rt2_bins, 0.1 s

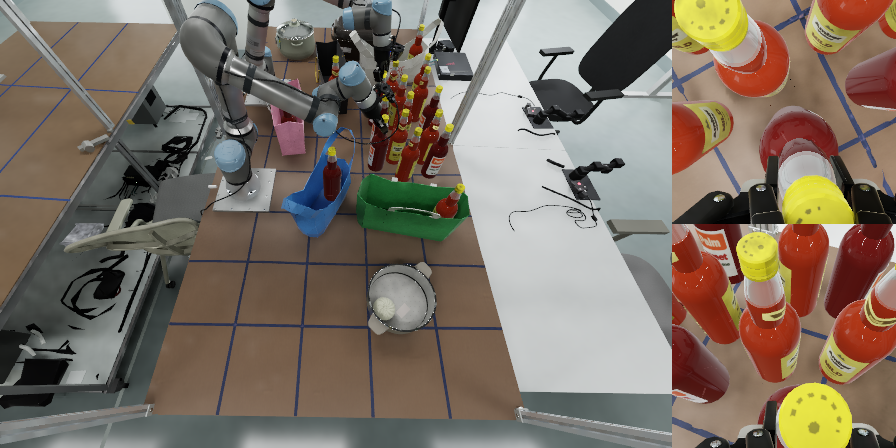R 612 -220 251, 49 19 -85, 35 -94 0, 37. L 629 97 247, 14 -8 -99, -47 -88 0, 37. Camera 425 -1127 1007, 0 50 -86, 100 2 1

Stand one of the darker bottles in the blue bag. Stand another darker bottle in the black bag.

0 127 119 142 128 128 128 255 123 140 140 128 128 125 253
